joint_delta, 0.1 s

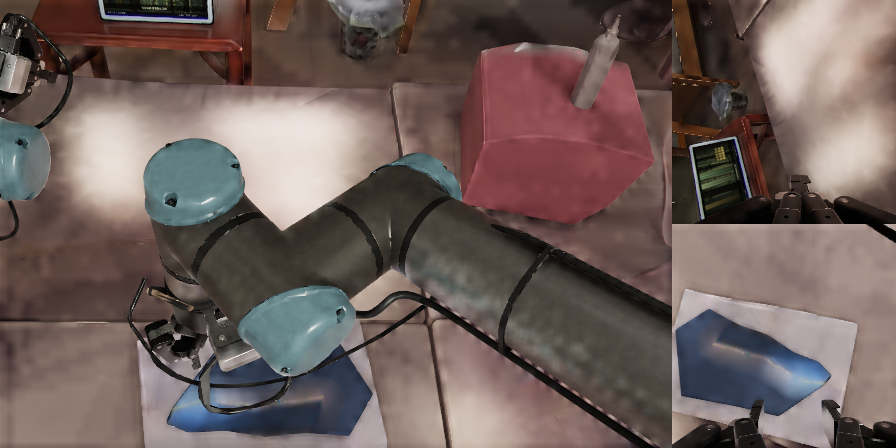R joints 129 -79 97 -107 -90 15, 343 84 209, 0 -1 -100, -41 91 0, 50. L joints 81 -77 102 -159 -101 -78, 709 339 298, 64 -30 -71, -65 30 -70, 0. Camera 47 31 868, 59 -12 -80, -5 -99 11

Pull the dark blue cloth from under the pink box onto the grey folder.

R499498499501500499499 L500500500500500500501
